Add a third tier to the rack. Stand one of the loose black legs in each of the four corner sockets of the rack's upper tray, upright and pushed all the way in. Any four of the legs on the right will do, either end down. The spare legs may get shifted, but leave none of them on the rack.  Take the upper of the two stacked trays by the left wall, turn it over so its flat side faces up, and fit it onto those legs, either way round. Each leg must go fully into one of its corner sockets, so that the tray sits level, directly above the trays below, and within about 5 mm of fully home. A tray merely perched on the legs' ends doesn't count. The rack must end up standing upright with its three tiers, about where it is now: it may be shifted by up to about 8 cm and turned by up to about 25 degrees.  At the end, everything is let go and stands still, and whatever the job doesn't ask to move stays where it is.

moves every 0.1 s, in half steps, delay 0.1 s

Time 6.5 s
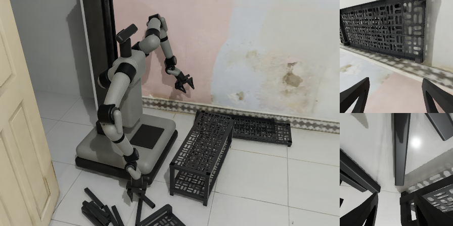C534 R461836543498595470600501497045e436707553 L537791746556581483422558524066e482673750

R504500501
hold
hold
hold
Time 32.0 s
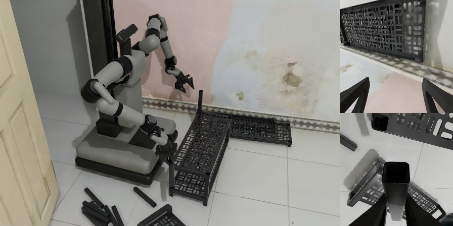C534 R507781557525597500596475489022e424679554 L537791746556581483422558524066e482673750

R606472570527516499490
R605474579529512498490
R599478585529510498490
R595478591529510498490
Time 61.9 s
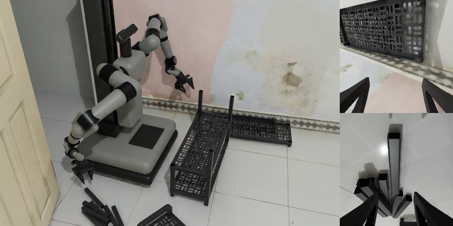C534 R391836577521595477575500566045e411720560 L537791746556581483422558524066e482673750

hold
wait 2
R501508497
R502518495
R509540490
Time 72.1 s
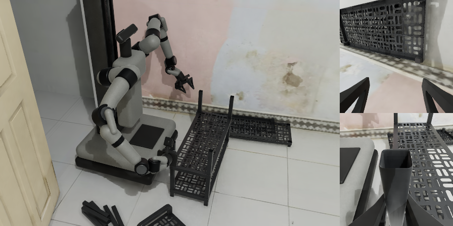C534 R507780578532531590594501467022e431707550 L537791746556581483422558524066e482673750

R499510496
R500500500500500500490
hold
hold
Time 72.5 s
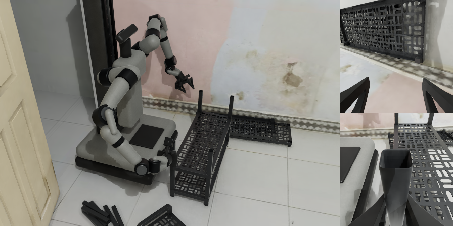C534 R507780577531530590594500467022e432707550 L537791746556581483422558524066e482673750

hold
R501502497500500500525
R499502498500500500525
R500500500500500500519
hold
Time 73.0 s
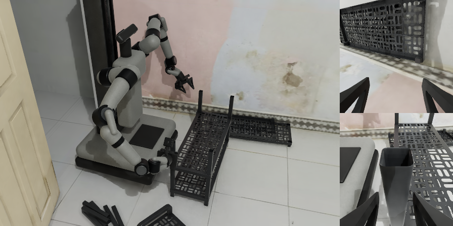C534 R507781578531530590594501467044e431707550 L537791746556581483422558524066e482673750

hold
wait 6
R497496492500502500500 L503506497
R495492485500504500500 L504514494501498502500
R487480464500512500500 L509536488
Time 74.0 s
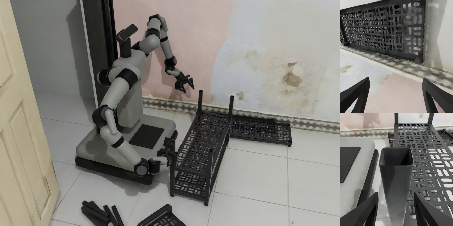C534 R507781577532531590594501467045e431707550 L537792745555582483422558524066e483674750

R483468449500516500500 L512552487501496504500
R483446442503524501500 L517576477500494506500
R487432447507530502500 L526588467500492506500
R500406466514538503500 L526606461500492506500
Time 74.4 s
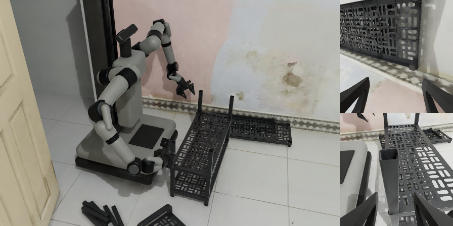C534 R505773567543530585589502454045e427699550 L539803742553584486419555522066e489683750

R513388478518544504500 L523616458499492504500
R517388489518540504500 L514614461499494496500
R515402488515536505500 L506606464496494489500
R512422491512530504505 L487594477496496482500
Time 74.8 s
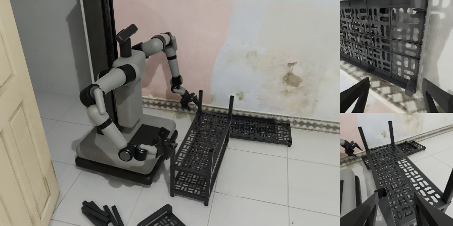C534 R508753564564521574573511433045e421682553 L547823735556582489420557517066e496702748

R509436495511524502505 L462588488494498479500
R504460494507518502500 L448580504498500477495e367632544
R502476495505512502500 L445578507499502475495e358632524
R501490496503506501500 L446564503499504479500e372610510
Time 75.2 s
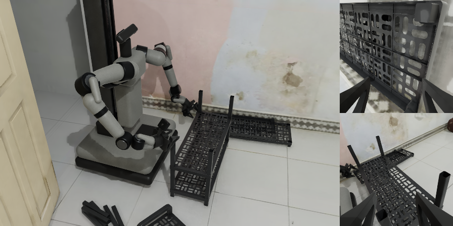C534 R510741563574518565563516424049e417672557 L551833732567573487428568513063e487721752

R499496498 L436556504498500488500e394584500
L436544500
L476518492
L509496501
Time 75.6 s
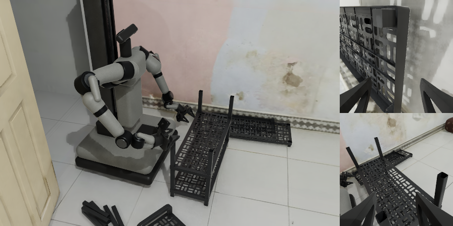C534 R510741563575518564562517423049e416671558 L541842731572568485433574512061e471735753

L514492503
L505496502
L503498503
L503498503
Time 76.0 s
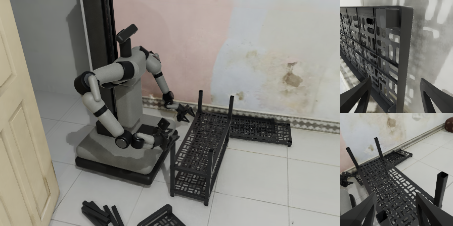C534 R510741563575518564562517423049e416671558 L543841731573567485434574512061e471735753

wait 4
L508504499
L515508499
L531516497501500497500
L542522493e476552470
L545528490e477560461
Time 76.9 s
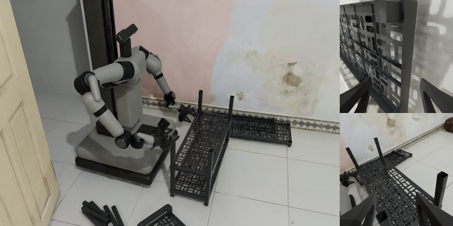C534 R510741563575518564561517423049e416671558 L547843732573567485434574515061e471738751

L539532486
L532536484
L533534480
L525522480e501538461
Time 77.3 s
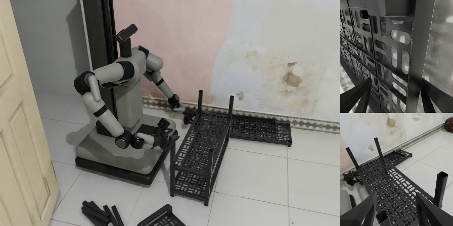C534 R510741563575518564561517423049e416671558 L555849733573566487435575515061e470747744

L517514483e494530470
L502510489
L495508493
L501498491
